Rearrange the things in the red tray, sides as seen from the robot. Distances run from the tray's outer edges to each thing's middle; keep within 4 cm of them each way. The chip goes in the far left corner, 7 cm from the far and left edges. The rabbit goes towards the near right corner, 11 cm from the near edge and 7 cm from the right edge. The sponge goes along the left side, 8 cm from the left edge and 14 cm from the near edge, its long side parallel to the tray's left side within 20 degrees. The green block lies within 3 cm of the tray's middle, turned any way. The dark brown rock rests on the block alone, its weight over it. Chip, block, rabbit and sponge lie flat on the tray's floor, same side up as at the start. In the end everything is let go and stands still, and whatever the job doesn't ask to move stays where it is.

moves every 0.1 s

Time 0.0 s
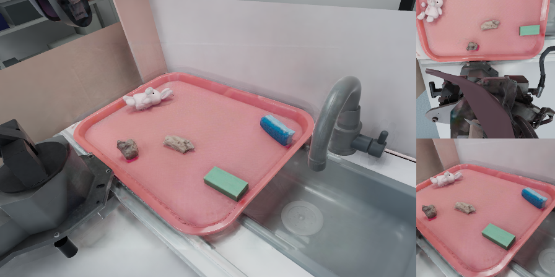C539 R458516328505600504429500571045

R507508497500508501500
R513518495500514501500
R516523492500519502500
R516526492499519503500
R516526492499519503500
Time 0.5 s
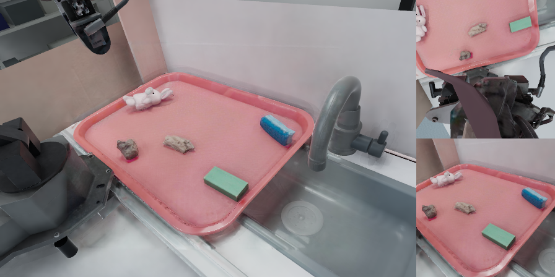C539 R465523325505600503450500587045

R516526493499519503500
R516526493499520503500
R516527492499520503500
R516528492499519502500
R516528492499519502500
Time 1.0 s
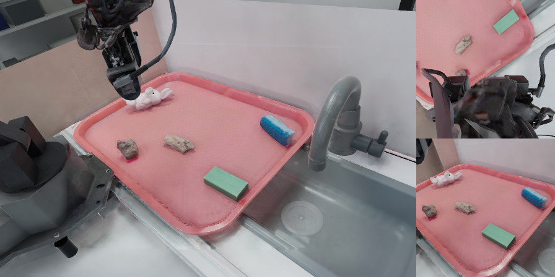C539 R474535323503600502485499599045

R515528492499518503500
R515528492499518503500
R515528492499519502500
R515529492499519501500
R514530491499519501500
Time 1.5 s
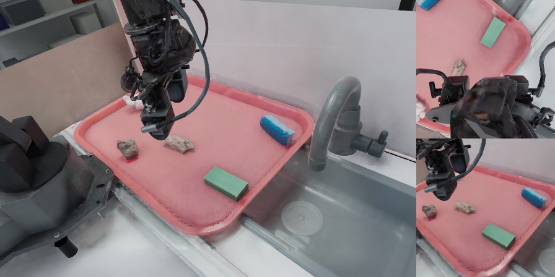C539 R484547320502600502521498598045

R514530491500519502500
R514530491500518502500
R514530491499518501500
R507520495499510501500
R504518496499508502500
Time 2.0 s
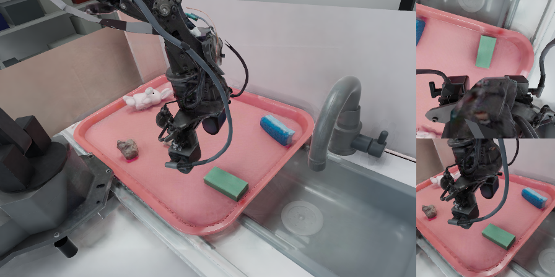C539 R492558316501600502549498587045

R507518496499509500500
R507519494499509501500
R505514495499506501500
R503512497499504500500
R502511498499503500500
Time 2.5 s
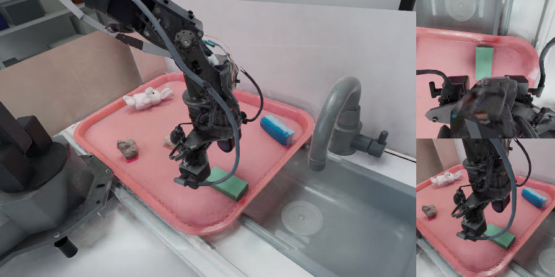C539 R495565315500600501561499579045

R501511498499502500500
R502510498499502500500
R502509498500502500500
R501509498500502500500
R501509498499502500500
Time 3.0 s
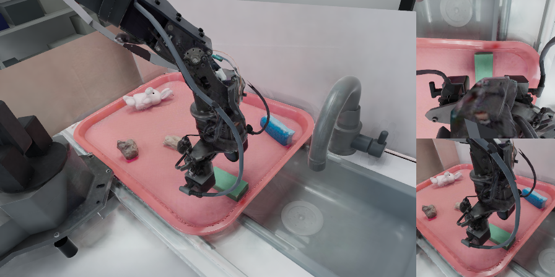C539 R496569314500600501566499575045

R499506499
R498503499
R499502500
R499502500
R499502500
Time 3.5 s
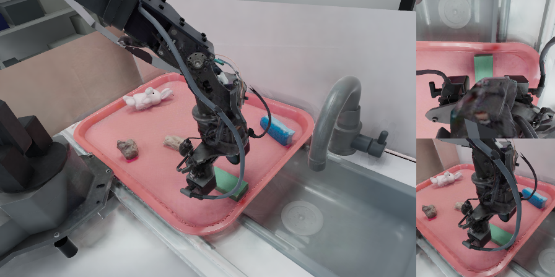C539 R497570313500600501566499575045

hold
hold
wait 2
R499505501
R498510503
R498513502
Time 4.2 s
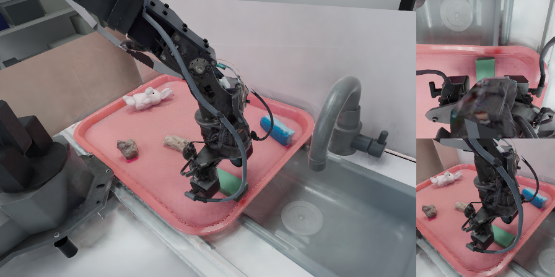C539 R497572313502600501567498575045

R498513502
R498510502
R498508501
R498504501500499501460
R499502501501500501460
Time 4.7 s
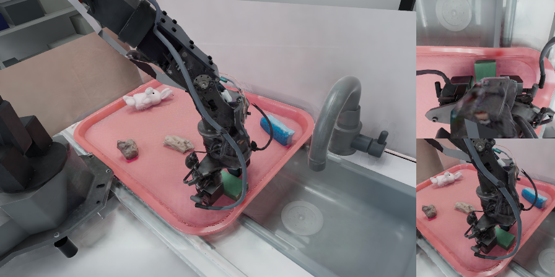C539 R497575314502600501567498575030

R498501501500500501468
R498500501500500501473
R498501501500500501473
R499501501500500501473
R499496501
R499490500
R499480501
R500471501
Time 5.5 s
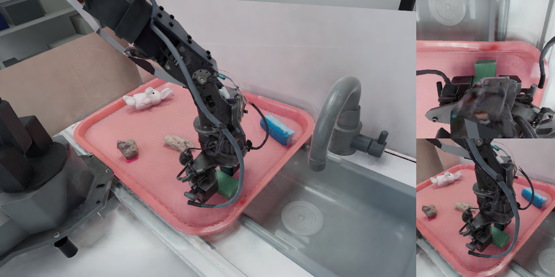C539 R495573314496600500567503575028

R502478501
R504489501501500497490
R502497500
R501497500
R501497500
R501497500
hold
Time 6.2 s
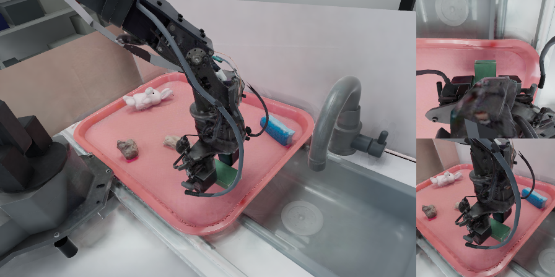C539 R495569314498600500567501575028

hold
hold
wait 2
R497498509500492500490
R493496517500483500490
R491494522500479500490
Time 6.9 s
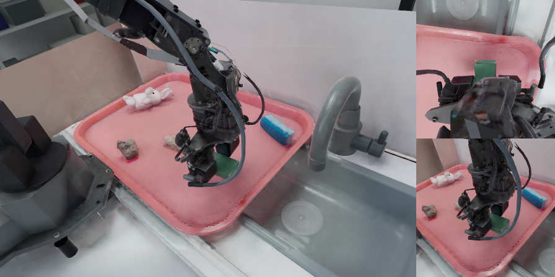C539 R495567317500600500556500583028

R490495523500479500490
R490495523500479500490
R489496523500479500490
R488497522500479500490
R488497522500479500490
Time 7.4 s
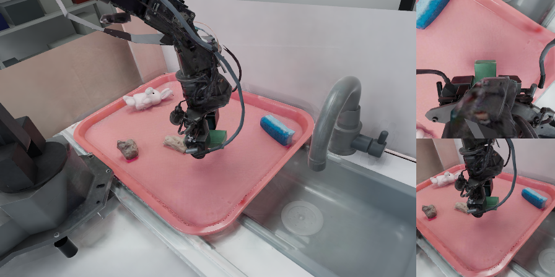C539 R490564329501600500523500597028

R488498522500479501490
R488499522500479501490
R489499522500480500490
R489499523500479500490
R489501522500479500490
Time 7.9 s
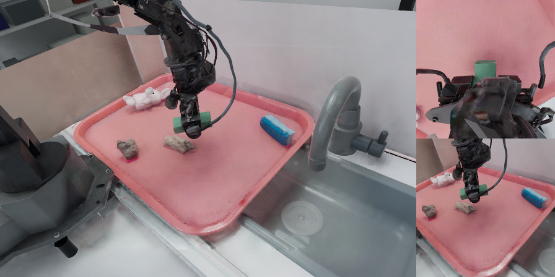C539 R484564339500600500487500599028

R489503522499479501490
R489505522499479501490
R490507523500479500490
R490511522500479500490
R490513522500480500490
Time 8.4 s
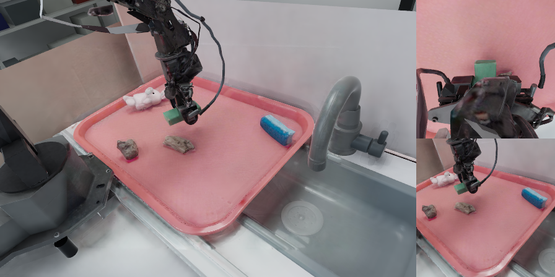C539 R479565349500600500453500588028

R494510515500487500490
R496513510500492501490
R497514507499493500490
R496515507499493500490
R497513506500494500490
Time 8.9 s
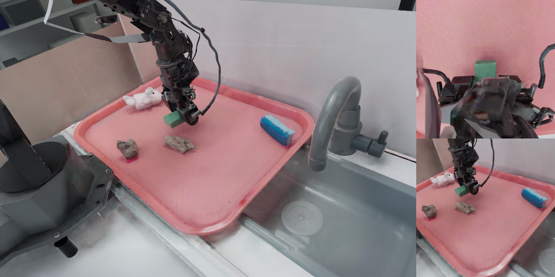C539 R477570354500600500441500581028

R498510504500495500490
R498510502
R498511500
R499511500
R498511499
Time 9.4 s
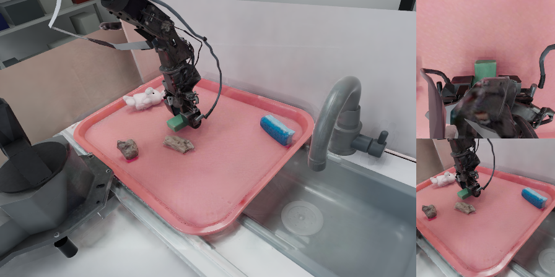C539 R477574355501600501439499579028

R499509500
R500505500499499500516
R499503499499500500516
R499503499499500500514
R498503499
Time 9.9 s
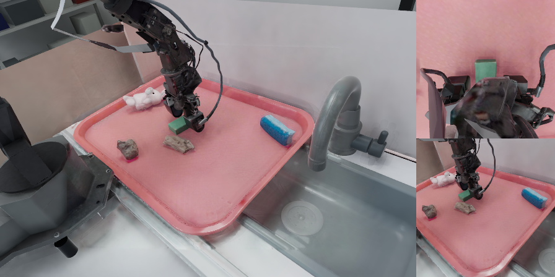C539 R477575355501600501439499579043

R499502500
R499502500
R499502499
hold
hold
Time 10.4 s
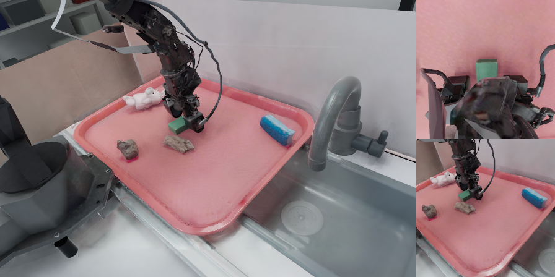C539 R477575355500600501438499579043

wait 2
R501494502
R503487503
R501476506
R497470507501502500500
R493469516502504498500
R488475520501506499500
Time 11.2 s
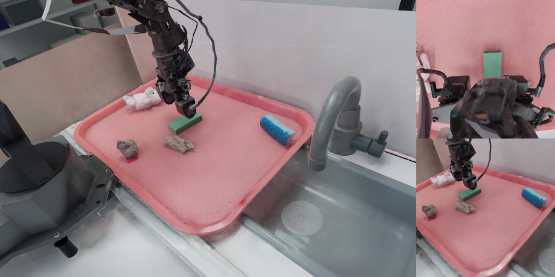C539 R474567358498600498442500581043

R483482524501506499500
R482486526501507499500
R480491527501507499500
R481494525501506500500
R488496516
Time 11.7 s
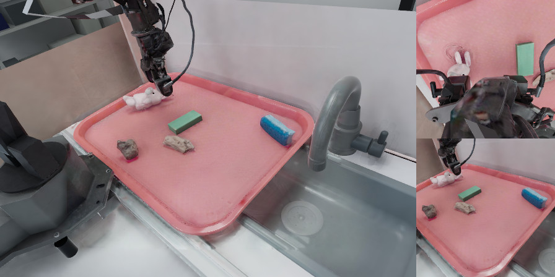C539 R465561370500600501451499587043

R490499513500503500500
R490501514500505500500
R489500514500504500500
R491499511500503500500
R494500509500502500500
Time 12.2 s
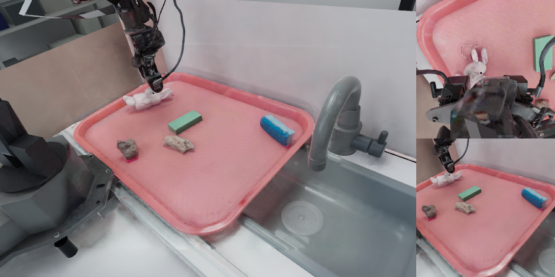C539 R461562376499600502457498590043

R495502507499502500500
R496502506
R496502506500502500500
R496502505
R497501506500502500500
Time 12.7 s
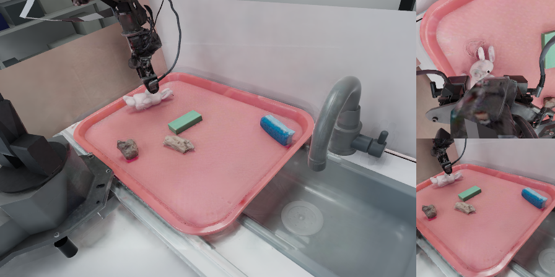C539 R458564378499600500460499592043

R498501505
R500499502
R501498501
R501498502
hold
R501498501
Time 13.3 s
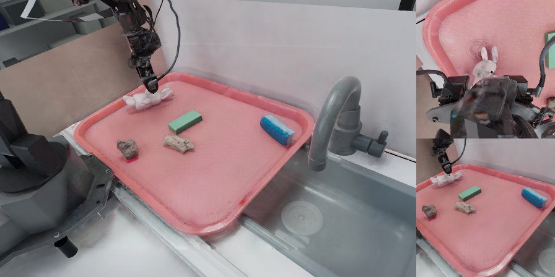C539 R458564379499600500460499592043

hold
hold
R500508501
R500516500
R500522500
R500524499
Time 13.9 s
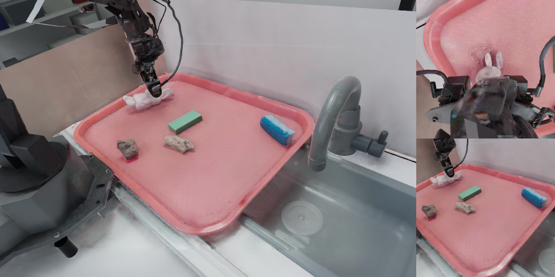C539 R458569381499600503461497592043

R499520497
R499516496
R500510498
R500508498
R500506498499500500460
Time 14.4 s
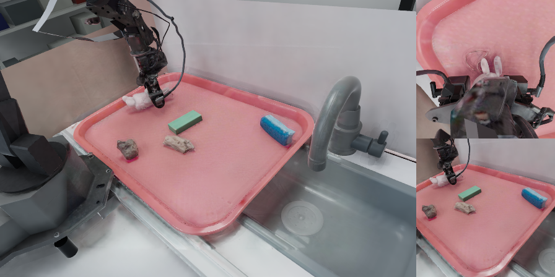C539 R458574381499600502461498592041

R500503498499500499460
R500502498500500500462
R500502498500499500463
R500501498500500500464
R500501498499500500464
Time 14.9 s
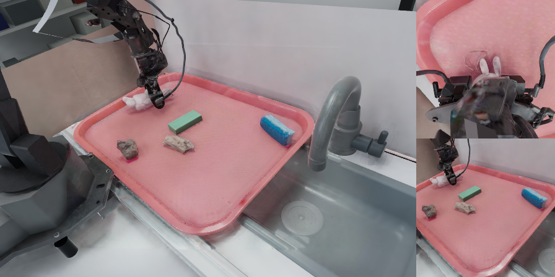C539 R458575381500600502462498592037

R500496499
R500491499
R500479500
R500471500
R501477502
R501488504
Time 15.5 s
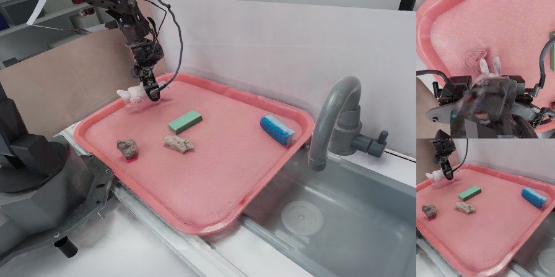C539 R458569379499600498462501593037

R500496502
R500497501
R500497501
R500496501
R500497501
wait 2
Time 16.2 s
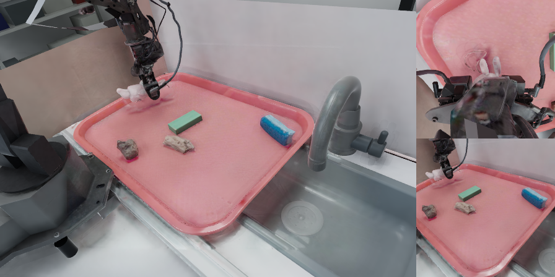C539 R458568379499600499462501592037

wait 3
R506499491501492500490
R511497482501485500490
R514496477501483500490
R517498472499484500490
R517497473500484500490
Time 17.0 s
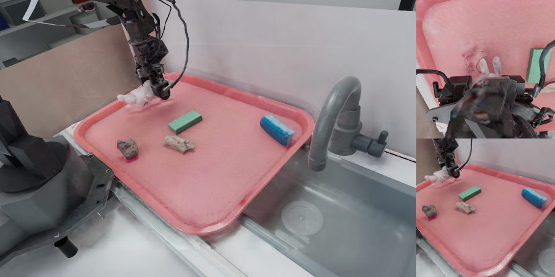C539 R463566371499600499436500577037

R516498473500483500490
R516498473500483500490
R516498474501483500490
R516499474500484500490
R516499474500484501490
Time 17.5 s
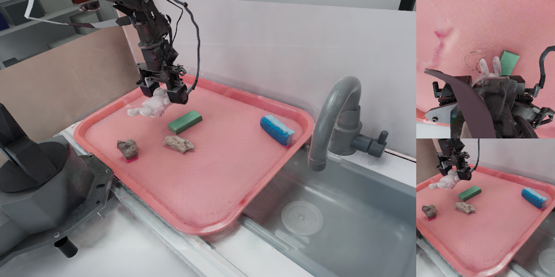C539 R470564358500600499413501549037

R516499474501484501490
R515499473501485501490
R514500473500484501490
R514500474500484500490
R514501473500485501490
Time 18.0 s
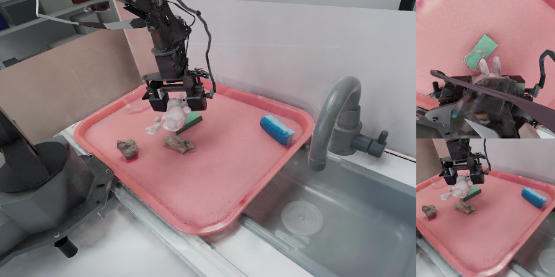C539 R478563346501600500401501517037

R514501473500484501490
R514502473500484501490
R513503473500484501490
R513505473500484501490
R513506473500485501490
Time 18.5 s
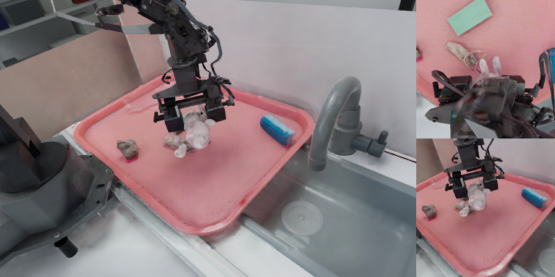C539 R486563332502600499402502482037

R513510474501485502490
R511513477501486502490
R507512483500492501490
R505514490500497501490
R502517494500498501490
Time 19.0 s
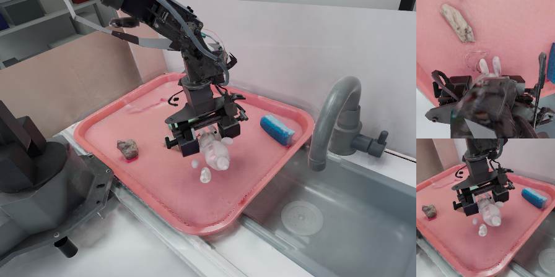C539 R491567324502600500407501463037

R501517494500498501490
R501513495
R499512495500499502490
R499511497
R498511497
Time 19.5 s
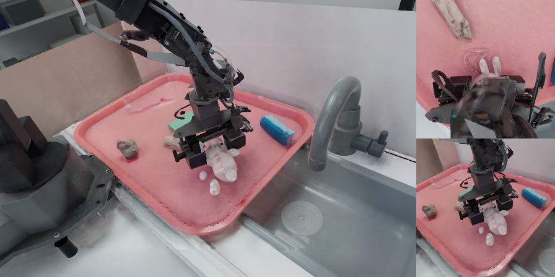C539 R492572323502600500408502460037

R498511499
R497511498
R497509498
R498505499500501501514
R498504498500501501509
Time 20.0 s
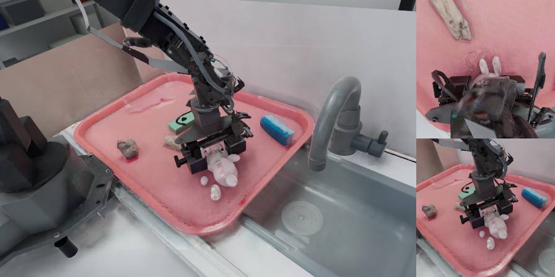C539 R492574323502600500408501460040

R498504499500501501507
R498503499
R499503498
R499503499
hold
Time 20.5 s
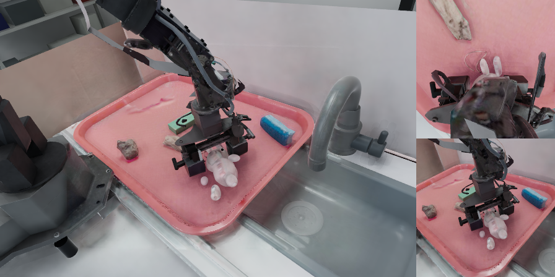C539 R492575323501600500408501460044

hold
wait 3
R501491500
R504483501
R503473501
R504465501
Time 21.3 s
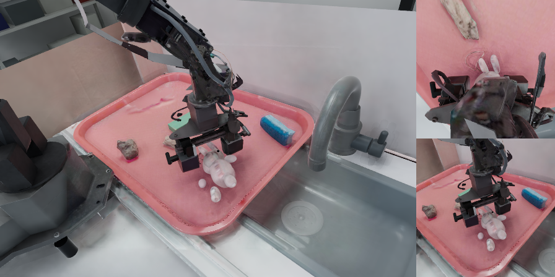C539 R490570322496600499408496460044

R500463504501496497500
R496466507501492497500
R489482512501486498500
R485495517501481498500
R480506519500479500500
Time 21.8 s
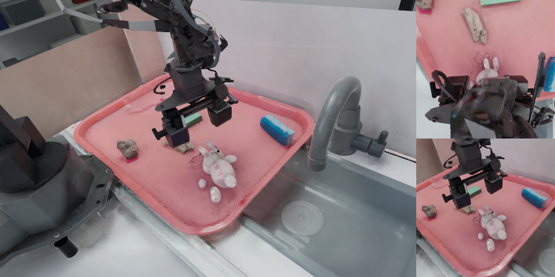C539 R487561326499600499417499445044

R479510518500479500500
R487506511500487499500
R489506509500489499500
R489506510500488499500
R488507511500487499500
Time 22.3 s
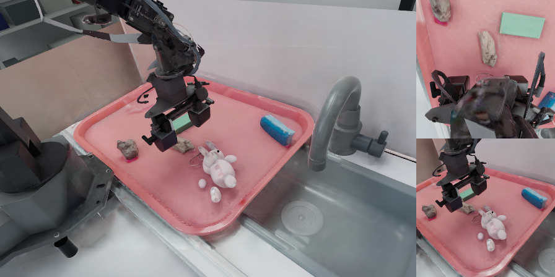C539 R480566331499600499431499428044

R492505508500491500500
R494504506500493500500
R495504505500494499500
R495505505500494499500
R496505505500494499500
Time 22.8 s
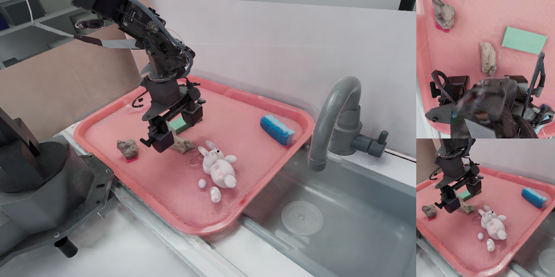C539 R478568334501600501438501422044

R495505504500494500500
R495506505500494500500
R496504504500495500500
R497502502499497500500
R498501501
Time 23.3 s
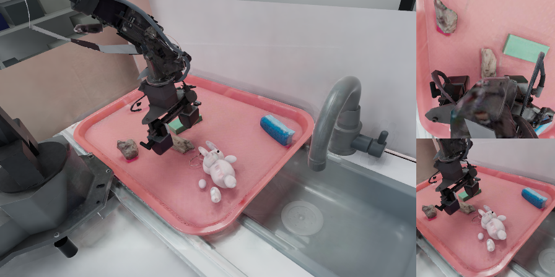C539 R477569335501600501443501418044

hold
hold
hold
hold
hold
hold
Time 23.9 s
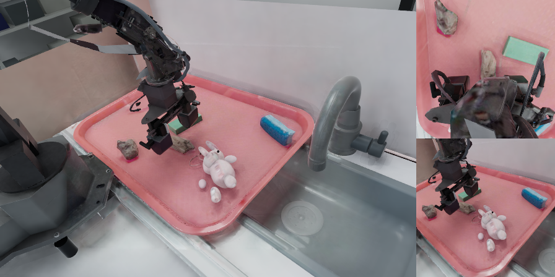C539 R476570335501600501443501418044

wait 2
R500505500
R500511500
R500513500
R499513499
R500510499
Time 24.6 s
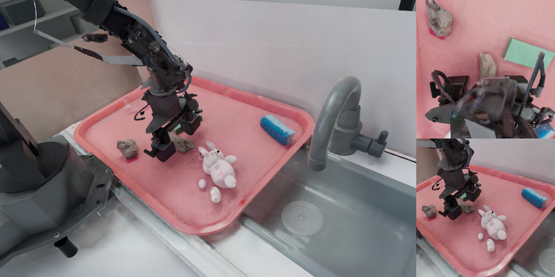C539 R476575335501600501444501417044

R499507499
R500503500500500501460
R500501500500500501460
R501501500500500500470
R501500500500500500477
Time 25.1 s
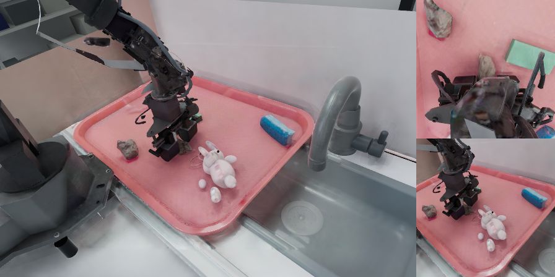C539 R476576335501600500444501417024

R501500500500500500477
R501500499500500500477
R501495500
R501490500
R500479500
R500471500
R503478501
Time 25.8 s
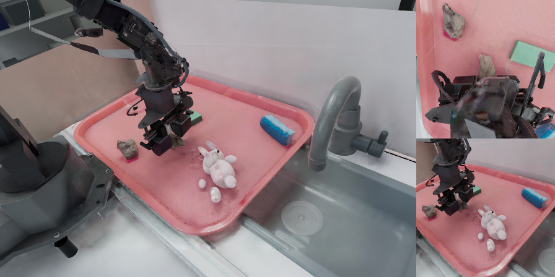C539 R474570334498600498444497417024

R504490502
R502497501
R501497500
R501497500
R501497500
R501498500
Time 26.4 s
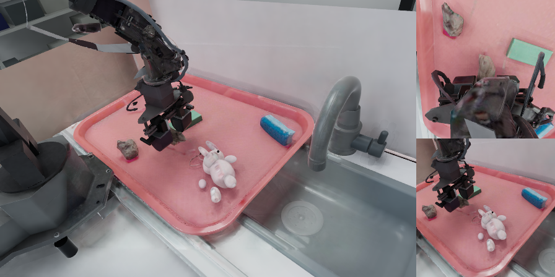C539 R475569334499600499444498417024

hold
hold
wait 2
R497499512500505500490
R495498523500511500490
R493498531500513500490
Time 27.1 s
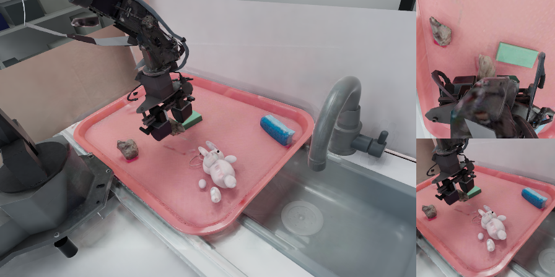C539 R475567340501600501435501424024

R493498533500514500490
R492501534500514501490
R492503534499514501490
R491503534499514501490
R490504534499514501490
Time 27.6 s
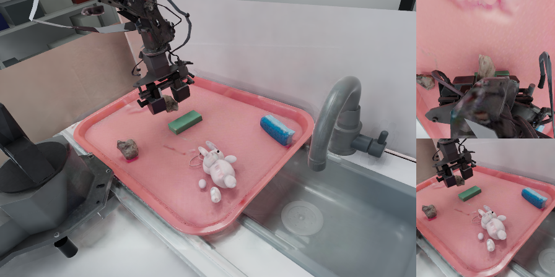C539 R471566357501600501416501445024

R490505534499514501490
R491505533499514501490
R491506533499514500490
R492507533500515500490
R492509532499513501490
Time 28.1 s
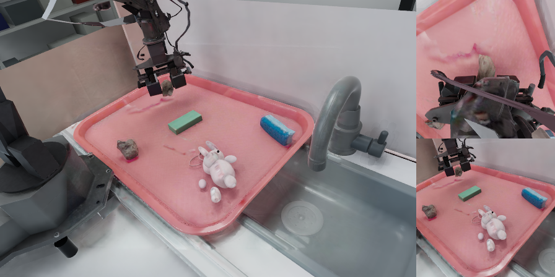C539 R467568374500600502404501471024

R493510528499512501490
R494509520499508500490
R494510515499506500490
R495512512499506501490
R497512510499505501490
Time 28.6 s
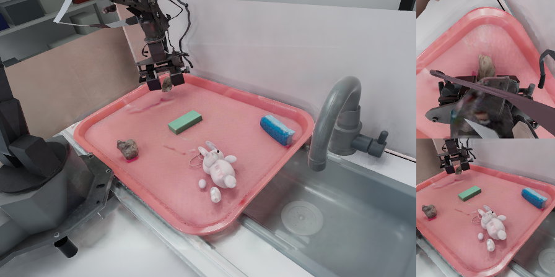C539 R465571383500600501401500485024

R497510508499504500490
R497508507499503500490
R497508505
R499510503
R499511501
